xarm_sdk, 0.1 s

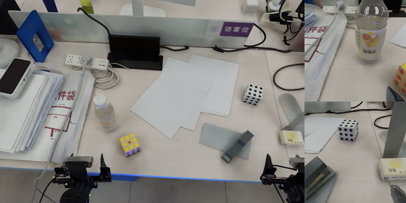R 264 -335 115, 95 1 -31, 0 -100 -3, 88. L 240 270 103, 95 8 -30, 7 -100 -4, 88. Camera 43 53 842, 48 3 -88, 5 -100 0
right.set_servo_cartesian([263.8, -334.7, 115.2, -174.7, -71.8, -4.8])
right.set_gripper_position(850)
left.set_servo_cartesian([240.1, 269.5, 102.7, -171.8, -72.4, -3.7])
left.set_gripper_position(850)

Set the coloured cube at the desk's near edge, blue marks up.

right.set_servo_cartesian([300.0, -385.0, 99.8, -178.2, -63.9, -0.6])
left.set_servo_cartesian([246.1, 234.2, 107.8, -178.7, -73.7, 11.9])
